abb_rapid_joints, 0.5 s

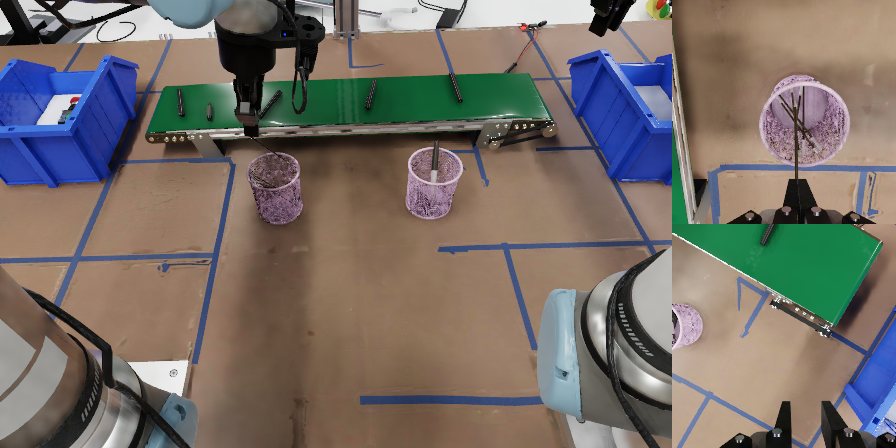R joints 75 -96 103 -100 -87 -45, 480 -355 294, 4 2 -100, 51 -86 0, 23. L joints -105 -92 -113 -66 98 75, 425 160 173, -1 14 -99, -100 0 1, 1. Camera -123 23 614, 63 1 -78, -1 -100 -3
T_ROB_R: MoveAbsJ [75.0,-96.3,103.1,-100.0,-87.4,-45.4], vmax, fine, tool0;
T_ROB_R: g_MoveTo 22.8;
T_ROB_L: MoveAbsJ [-104.9,-92.4,-113.4,-65.8,98.0,74.8], vmax, fine, tool0;
T_ROB_L: g_MoveTo 1.3;

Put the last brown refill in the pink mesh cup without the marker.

T_ROB_R: g_MoveTo 22.4;
T_ROB_L: MoveAbsJ [-110.9,-98.8,-112.0,-64.6,106.0,68.1], vmax, fine, tool0;
T_ROB_L: g_MoveTo 0.0;
